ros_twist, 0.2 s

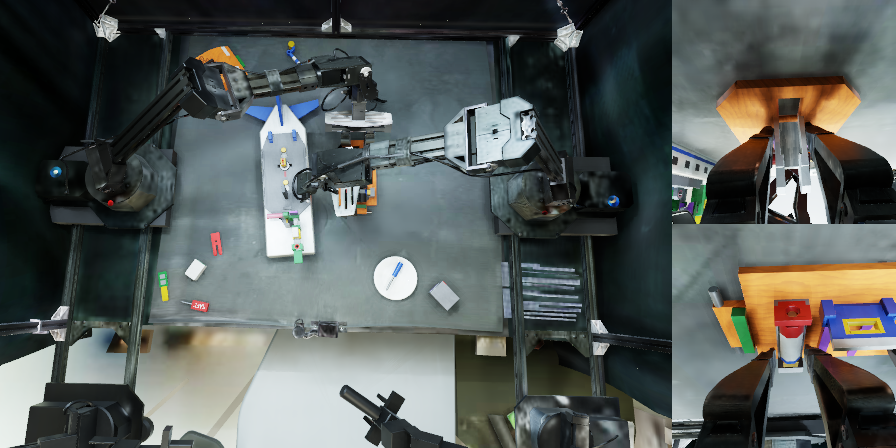R 1 -76 23, 1 -40 -91, 100 2 0, 22. L 87 -58 20, -56 -2 -83, 3 -100 1, 23. Camera -248 -16 963, 18 0 -98, 3 -100 0

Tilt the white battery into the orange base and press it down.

right_twist: {linear: {x: 0.000, y: 0.000, z: -0.002}, angular: {x: 0.00, y: 0.00, z: 0.00}}
right_gripper: {position: 0.021}
left_twist: {linear: {x: -0.001, y: 0.001, z: 0.002}, angular: {x: -0.01, y: 0.00, z: -0.01}}
left_gripper: {position: 0.000}
